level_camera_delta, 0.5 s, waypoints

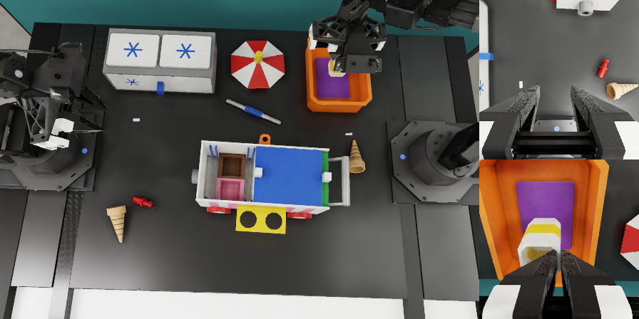R 231 683 430, 0 100 0, -100 0 2, 3. L -246 559 225, 50 86 -2, -4 0 -100, 33. Camera 791, 1 97 26, 100 -1 0

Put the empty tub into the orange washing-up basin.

R503525499499500499497 L500500500500500500501
